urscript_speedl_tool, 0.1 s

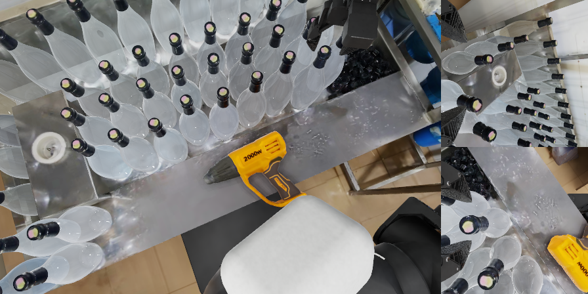R 259 628 363, 4 99 -10, -98 5 19, 59. L -498 520 -113, 12 58 81, 99 0 -14, 92. Camera 845, 0 98 20, 100 0 0

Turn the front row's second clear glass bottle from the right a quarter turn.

speedl(in_tool([0.012, -0.014, -0.205, 0.03, 0.00, 0.00]), a=5) # right
rq_move(90) # right
speedl(in_tool([0.000, 0.000, 0.000, 0.00, 0.00, 0.00]), a=5) # left
rq_move(0) # left
